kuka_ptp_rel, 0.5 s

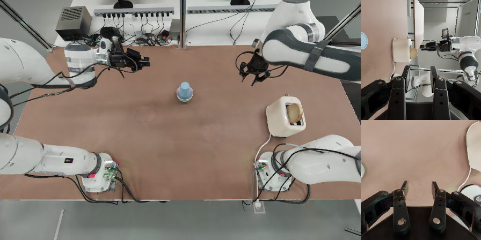R joints 29 -16 -5 -129 2 107 53, 389 -328 313, -14 0 -99, -45 -89 7, 44. L joints -6 0 -5 -133 -92 103 43, 477 192 369, 1 -99 -12, 1 -12 99, 29. Camera -52 19 932, 35 1 -94, 0 -100 -1

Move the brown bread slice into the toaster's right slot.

R: PTP_REL {A1 -2.60, A2 -6.89, A3 -3.31, A4 -4.25, A5 -2.24, A6 -3.93, A7 -8.36}
R: GRIP(44.3)
L: GRIP(29.8)
